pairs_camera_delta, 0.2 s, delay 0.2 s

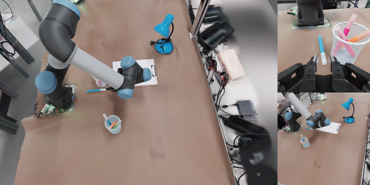R -195 -43 1158, -84 21 49, 4 -89 45, 25. Camera 1081, 0 -45 -89

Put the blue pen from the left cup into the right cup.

position x=-14 y=+7 z=+17 rotation rx=+0.0 ry=-0.2 rz=+0.0 grip=-1
